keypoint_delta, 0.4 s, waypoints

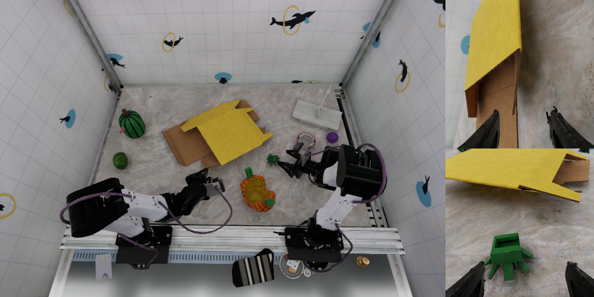R 226 899 470, -76 31 56, 61 6 79, 65. L -90 876 388, 34 44 83, 27 80 -54, 39. Camera 946, -3 87 50, 100 3 0

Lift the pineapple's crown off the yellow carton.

R497506504490486477479475495 L500500500499496503501503498
